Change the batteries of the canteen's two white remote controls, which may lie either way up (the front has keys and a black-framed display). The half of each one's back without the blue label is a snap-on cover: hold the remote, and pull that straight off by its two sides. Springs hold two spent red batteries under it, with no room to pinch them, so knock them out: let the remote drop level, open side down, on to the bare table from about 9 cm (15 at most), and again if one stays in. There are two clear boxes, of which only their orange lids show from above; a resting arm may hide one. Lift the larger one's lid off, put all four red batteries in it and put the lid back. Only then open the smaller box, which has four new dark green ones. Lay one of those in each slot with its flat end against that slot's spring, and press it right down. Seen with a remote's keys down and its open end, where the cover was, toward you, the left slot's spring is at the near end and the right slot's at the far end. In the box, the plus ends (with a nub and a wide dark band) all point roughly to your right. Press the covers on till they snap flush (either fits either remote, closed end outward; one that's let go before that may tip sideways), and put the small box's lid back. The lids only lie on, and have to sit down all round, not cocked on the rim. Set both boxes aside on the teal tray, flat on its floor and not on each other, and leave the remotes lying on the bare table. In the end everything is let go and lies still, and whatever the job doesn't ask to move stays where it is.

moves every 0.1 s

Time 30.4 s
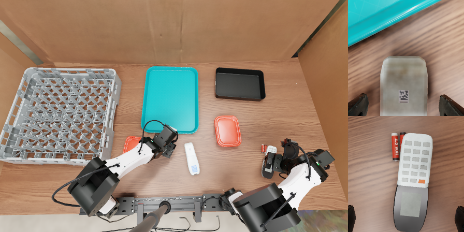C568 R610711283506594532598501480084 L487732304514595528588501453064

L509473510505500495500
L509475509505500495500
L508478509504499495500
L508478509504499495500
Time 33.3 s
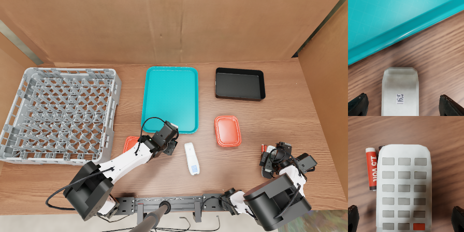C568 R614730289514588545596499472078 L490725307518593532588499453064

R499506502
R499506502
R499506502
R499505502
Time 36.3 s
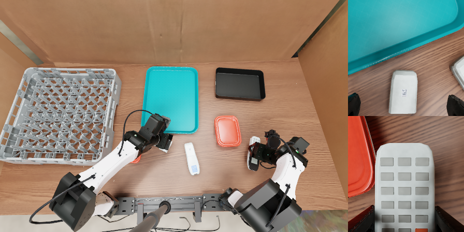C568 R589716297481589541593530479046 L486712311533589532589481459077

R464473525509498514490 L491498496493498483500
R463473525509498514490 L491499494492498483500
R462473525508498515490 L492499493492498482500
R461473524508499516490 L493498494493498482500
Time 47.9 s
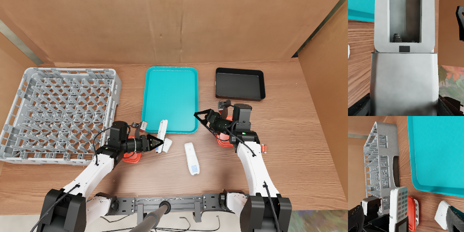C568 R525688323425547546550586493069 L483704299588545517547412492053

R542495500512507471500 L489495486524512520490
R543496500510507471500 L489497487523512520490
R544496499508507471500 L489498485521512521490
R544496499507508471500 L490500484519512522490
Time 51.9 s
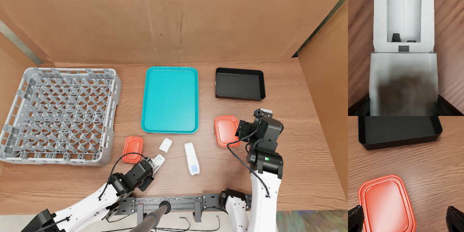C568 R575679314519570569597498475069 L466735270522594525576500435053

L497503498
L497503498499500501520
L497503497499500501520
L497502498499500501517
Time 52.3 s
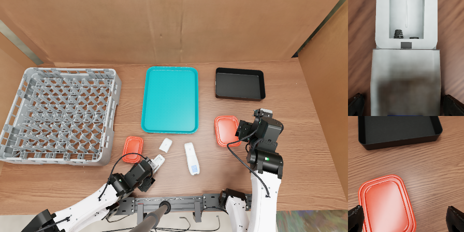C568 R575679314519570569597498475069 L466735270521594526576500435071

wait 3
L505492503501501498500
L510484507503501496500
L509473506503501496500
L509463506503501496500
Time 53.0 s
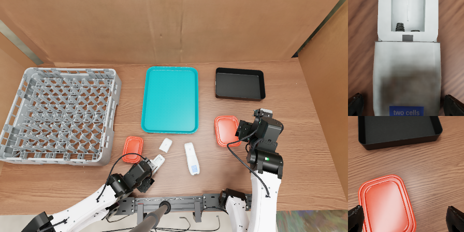C568 R575679314519570569597498475069 L465734269521595525576501435072

L519451515504498495500
L527445522504495495500
L535451525503489496500
L539461524502485497500
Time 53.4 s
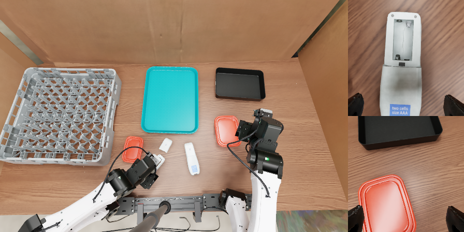C568 R575679314519570569597498475069 L471721273520594527579501439072

L528474518502487497500
L530480514502483497500
L536482512501480498500
L534483511501482498500
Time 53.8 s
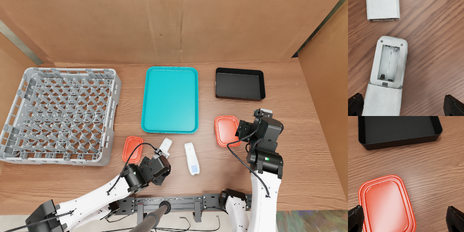C568 R575679314519570569597498475069 L479718275516594529586501448072

L534482516502480497500
L537482519502478497500
L535484518502481497500
L536484518502480497500
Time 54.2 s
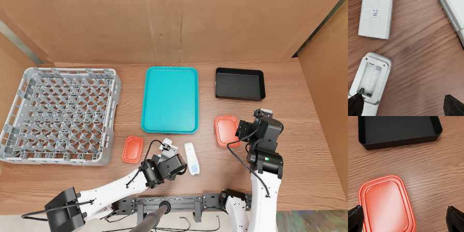C568 R575679314519570569597498475069 L490715280509595531594502467072

L538483519502479498500
L536484518502482497500
L538485518502481496500
L539484519502480497500
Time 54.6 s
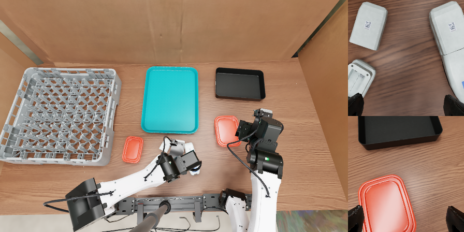C568 R575679314519570569597498475069 L499713283503595532598503482072

L536486517502483497500
L537488517502482497500
L534489515502482498500
L533490515502484497500
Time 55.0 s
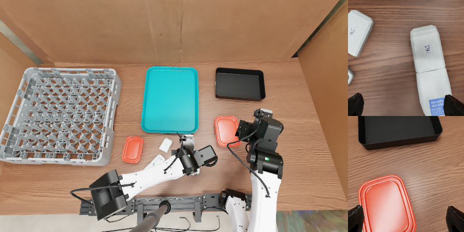C568 R575679314519570569597498475069 L511711288496595532600503502072

L528495513502486497500
L524497512502488497500
L522499510502490498500
L516499507501493499500
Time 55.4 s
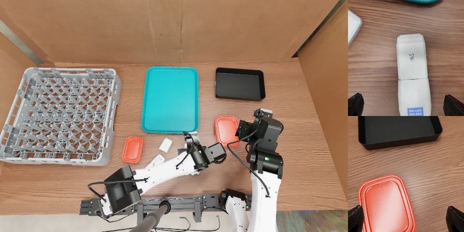C568 R575679314519570569597498475069 L516712291493595532599503514072

L512500506502496499500
L509501505502498498500
L508503505
L507505504
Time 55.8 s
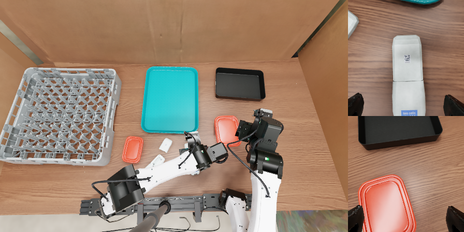C568 R575679314519570569597498475069 L518713291494594532599501516072

L506508503501499501500
L504511502
L504509502
L504504503
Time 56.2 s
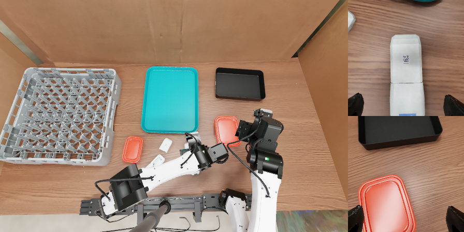C568 R575679314519570569597498475069 L518715291492594532598502517072

L503501503
L503501503
L503501503
L503501503
L504501503
L504500502
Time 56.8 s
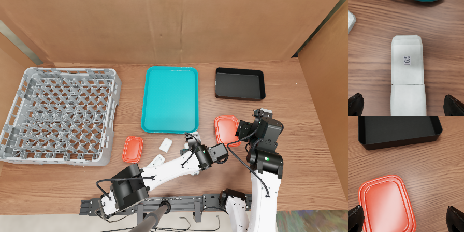C568 R575679314519570569597498475069 L518717292491594532598504518072

L504498502
L505495502
L504496502
L502497501
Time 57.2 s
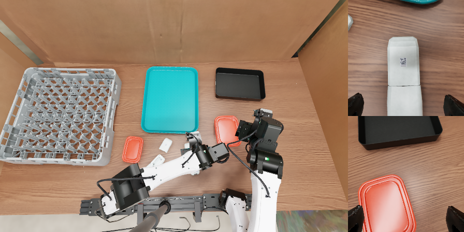C568 R575679314519570569597498475069 L519716292492594533598502518072

hold
hold
L498511506498498500500
L496522512497497500500
L495522511497497500500
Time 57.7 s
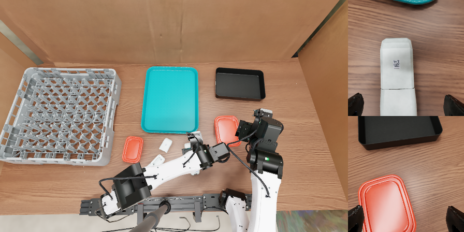C568 R575679314519570569597498475069 L521717293494594534598500518072

L490525510496497502500
L488526508495498502500
L486530506495498503500
L485527502494499504500
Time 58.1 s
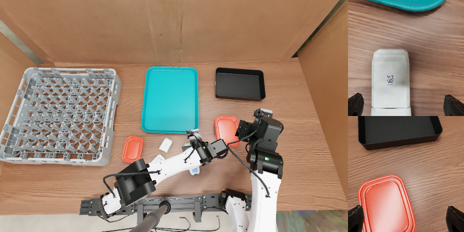C568 R575679314519570569597498475069 L521723297494594534598499521072

L486523500494499504500
L488521501495500503500
L488521501495499503500
L486521501495499503500
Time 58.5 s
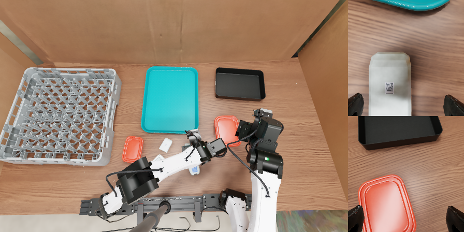C568 R575679314519570569597498475069 L521726298493594533598500521072

L486521500495499503500
L487520500495500503500
L487520500495500503500
L487517499495500503500
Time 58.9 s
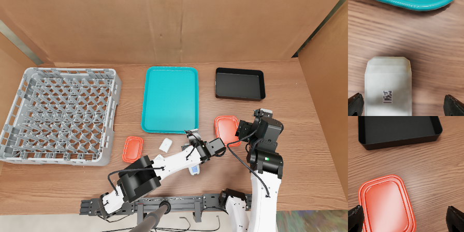C568 R575679314519570569597498475069 L521729299493594533598500521072

L486514498495500503500
L487512498495500503500
L488512498496500502500
L488512498496499502500
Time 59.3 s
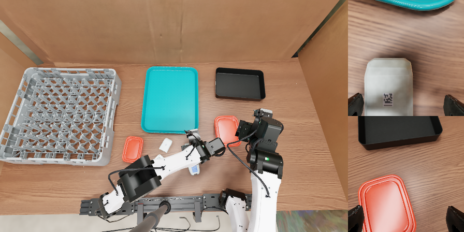C568 R575679314519570569597498475069 L520730299493594533598500521072

L488511497495499503500
L488510497495499503500
L488510497496499502500
L489510498496499502500
L488510497496499503500
L488510497496499503500
L501495500499500499500
L513479504502501495500
L518469506504501492500
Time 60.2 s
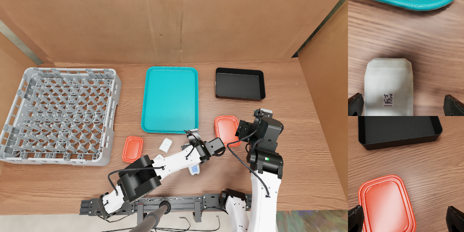C568 R575679314519570569597498475069 L521729300494594533598499521072

L522460509505501489500
L516459506504501491500
L511457504503500493500
L509454502503500494500
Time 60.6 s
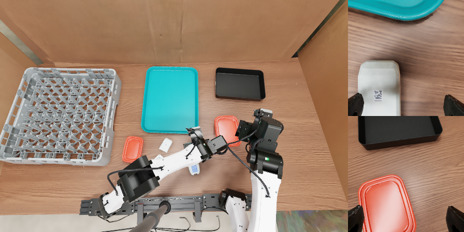C568 R575679314519570569597498475069 L523724301496594534598497520072

L509452503503500493500
L503453493501500496500
L497455486499500498500
L496458484499499498500
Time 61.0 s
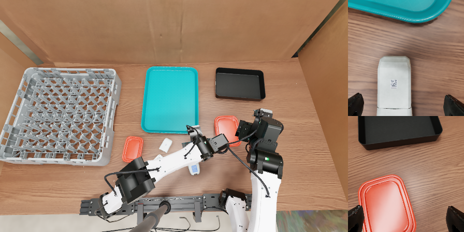C568 R575679314519570569597498475069 L520718299491594532598502521072

L503464486500499496500
L505470485500499496500
L504475485500500496500
L502478486500500496500
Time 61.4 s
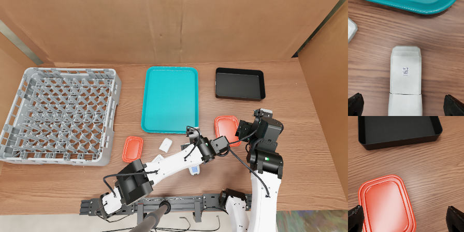C568 R575679314519570569597498475069 L519715296488595529598506521072

L504481489500500495500
L503484491501499495500
L503489492501500496500
L502491492501500496500
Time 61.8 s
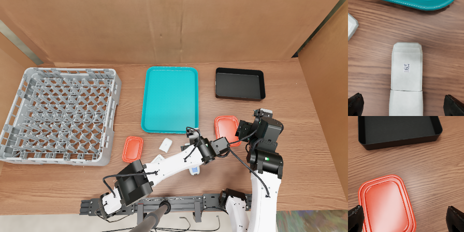C568 R575679314519570569597498475069 L518715295487595528597507521072

L502493492501500497500
L503491493501500496500
L504489494501500496500
L504488494501500496500
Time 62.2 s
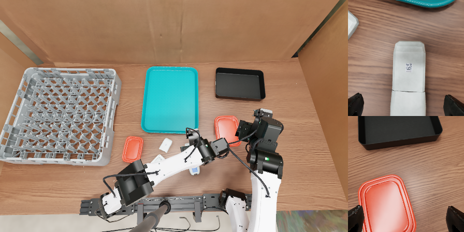C568 R575679314519570569597498475069 L518717294487595528597507522072

L504488494501500496500
L504488494501500496500
L504488494501500496500
L504488495501500496500
L503490497501500497500
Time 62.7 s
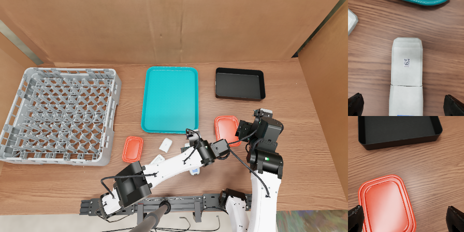C568 R575679314519570569597498475069 L519714293489595529598504521072

L501495499
hold
hold
hold
L498514505
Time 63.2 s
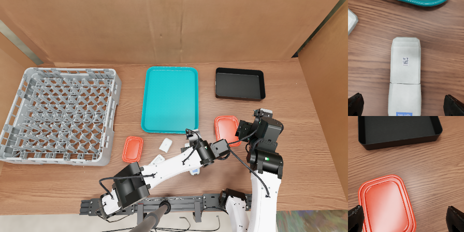C568 R575679314519570569597498475069 L519713293490595529598503522072

L497526510
L494524509
L492526510498501503500
L492528512498501503500
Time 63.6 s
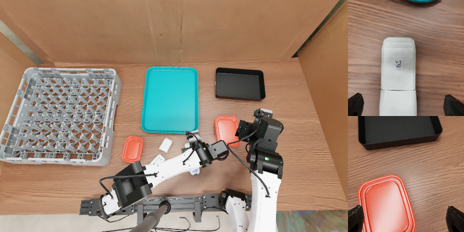C568 R575679314519570569597498475069 L520719294494595531598499521072

L490531512498500504500
L490528509497500505500
L491528508497501505500
L491529508497501505500
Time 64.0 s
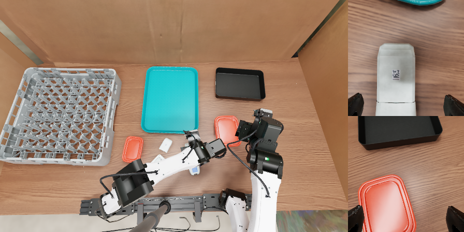C568 R575679314519570569597498475069 L520723296496595531598497521072

L490529508497500506500
L490528507497500506500
L491527507498500506500
L490526507498500505500
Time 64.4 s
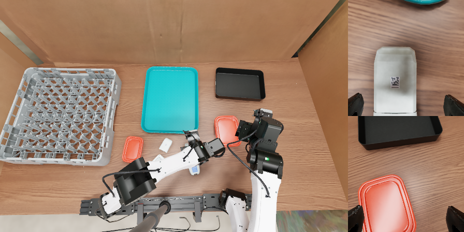C568 R575679314519570569597498475069 L520726297496595531598498521072

L490527507498500505500
L489525507497500506500
L490522506497500506500
L491519505498500506500
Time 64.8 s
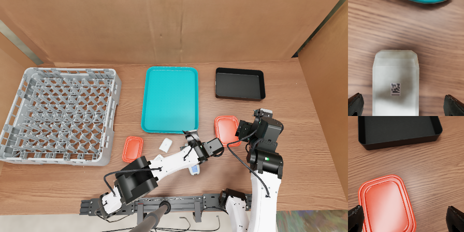C568 R575679314519570569597498475069 L520728297495595530598498521072

L491517505498500505500
L492517505498500505500
L491517505498500505500
L493514504498500504500
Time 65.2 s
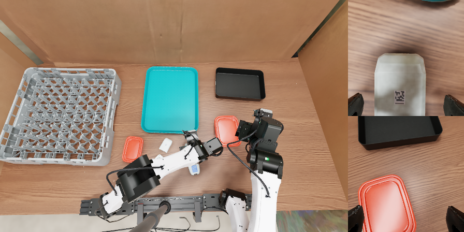C568 R575679314519570569597498475069 L518732298492595529598502521072

L496507503
L499502501
hold
hold
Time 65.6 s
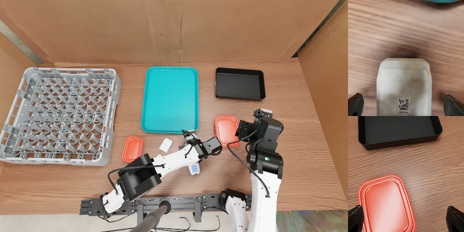C568 R575679314519570569597498475069 L517733298491596528598503521072

L500500500500500500460
L500500500500500500460
L500500500500500500460
L500500500500500500460
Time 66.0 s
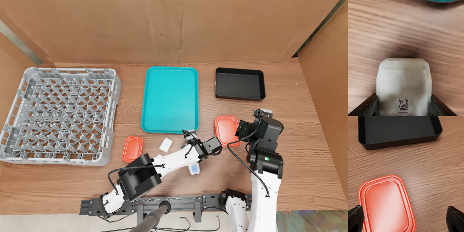C568 R575679314519570569597498475069 L517733298491596528598503521044

L500500500500500500460
L500500500500500500460
L505490503502500497490
L511480506503500495490
L510473506503500495490
L510466506503500495490
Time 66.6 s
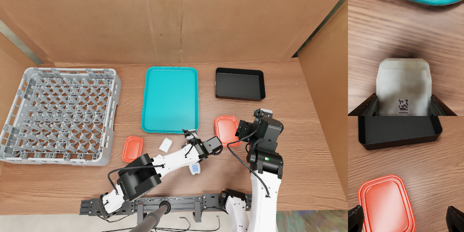C568 R575679314519570569597498475069 L518731299492595529598502521044

R491503498499497508508 L505456508503500491490
R481505497498494516508 L502446511504500486490
R471506497498491522505 L497443515505501480490
R466503500499490526500 L490447515505502476490
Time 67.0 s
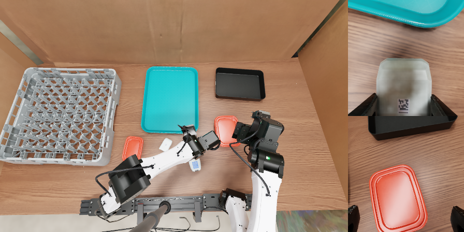C568 R571683312507575566597510479077 L517721303503595531597490521044

R464500501500490528500 L485460513504503475490
R463499501501490529500 L481470510503504476490
R462496501501490529500 L482474509503505475490
R461497499500489529500 L484473508503506474490
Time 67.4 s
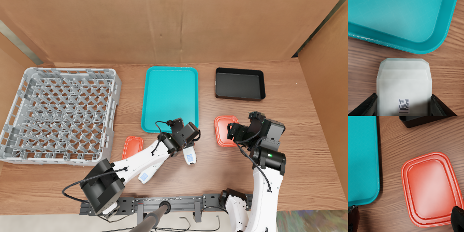C568 R562685311482575564593534487077 L510716309527589537591464521044

R461500498499489530500 L485471507503506474490
R462501497499489530500 L486470506503507473490
R461503495498489530500 L487471506503508473490
R461504494498489531500 L488471505503508472490
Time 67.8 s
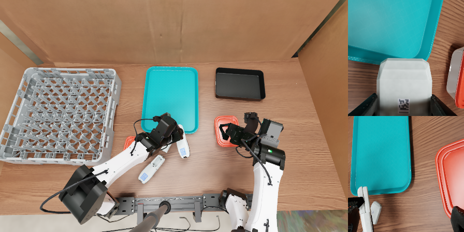C568 R552686311457568559582557494077 L502711316548577541579441519044

R461502494498489531500 L489471504503508472490
R461501494498489531500 L490470503503509472490
R461500494498489531500 L490469503504509471490
R462500493497489531500 L490468502504510471490
